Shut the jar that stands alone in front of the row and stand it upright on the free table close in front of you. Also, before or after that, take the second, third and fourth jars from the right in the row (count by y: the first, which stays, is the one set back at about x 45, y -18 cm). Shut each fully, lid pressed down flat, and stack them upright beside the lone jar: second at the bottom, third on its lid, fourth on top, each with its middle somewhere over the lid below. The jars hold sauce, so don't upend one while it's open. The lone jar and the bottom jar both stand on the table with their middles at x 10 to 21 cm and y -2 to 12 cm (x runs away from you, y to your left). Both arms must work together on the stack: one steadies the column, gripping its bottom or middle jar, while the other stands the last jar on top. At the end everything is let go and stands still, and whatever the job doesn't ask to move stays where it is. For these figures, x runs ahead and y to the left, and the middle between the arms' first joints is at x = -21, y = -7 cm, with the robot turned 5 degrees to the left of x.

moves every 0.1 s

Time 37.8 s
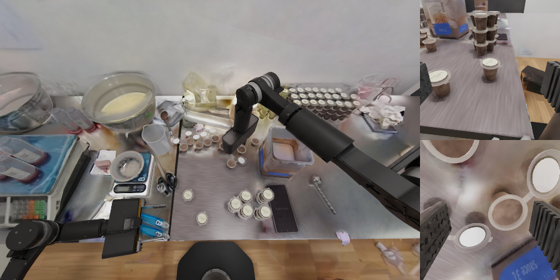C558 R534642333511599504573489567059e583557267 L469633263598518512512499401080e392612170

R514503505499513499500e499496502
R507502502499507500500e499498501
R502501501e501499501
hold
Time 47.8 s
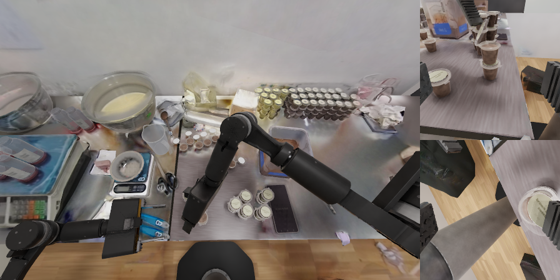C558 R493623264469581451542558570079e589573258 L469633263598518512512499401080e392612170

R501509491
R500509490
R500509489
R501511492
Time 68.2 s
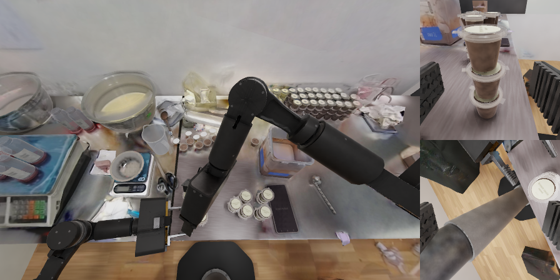C558 R496601263471582451542557571079e593562267 L490634264598517512512500401063e403614171

hold
hold
hold
hold
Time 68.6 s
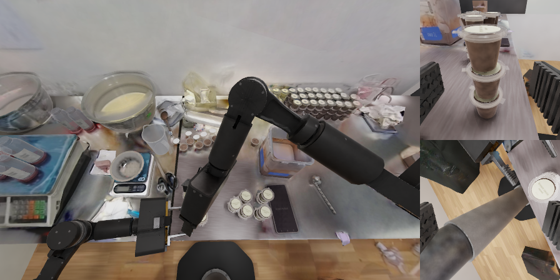C558 R495601263471582451542557571079e593562267 L490634264598517512512500401063e403614171

hold
hold
hold
hold
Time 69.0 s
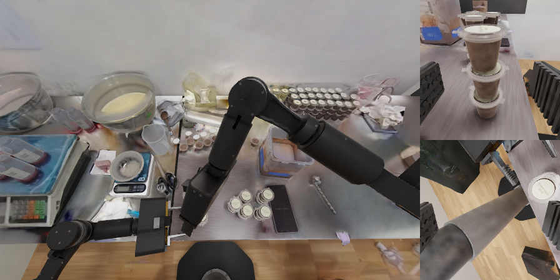C558 R495601263471582451542557571079e593562267 L490634264598517512512500401063e403614171

done
